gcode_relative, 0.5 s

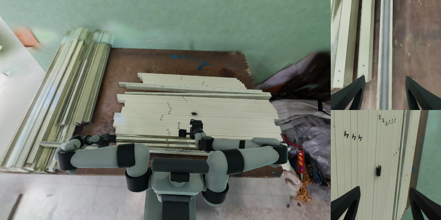R 364 -105 207, 78 22 -58, 59 5 81, 59. L 244 386 99, 0 -58 -82, -100 -1 1, 51. Camera -149 43 1185, 53 2 -85, 4 -100 0

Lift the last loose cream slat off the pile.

T1 G91 G1 X0.8 Y31.6 Z24.5 A2.5 B-17.0 C1.8 S66.5
T2 G91 G1 X-2.0 Y-1.8 Z-21.6 A0.0 B-0.2 C-0.5 S7.4
